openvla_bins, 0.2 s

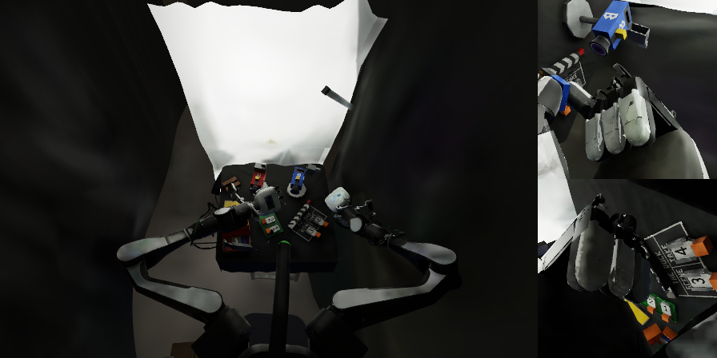R 305 139 1205, 0 54 84, 39 77 -50, 97, tips 26 133 65, 32 7 74, 20 72 4, 37 72 -9, 51 70 -22. L -12 100 1128, 13 43 89, 94 -35 3, 6, tips 28 -88 78, 26 -55 80, 14 -73 20, 29 -74 7, 44 -78 -6. Camera 1182, -1 -54 -84

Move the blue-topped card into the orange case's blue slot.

128 128 128 128 128 128 255 128 128 128 128 128 128 128 128 128 128 128 128 128 128 128 119 141 130 128 128 135 0 128 128 128 128 128 128 128 128 128 128 128 128 128 128 128
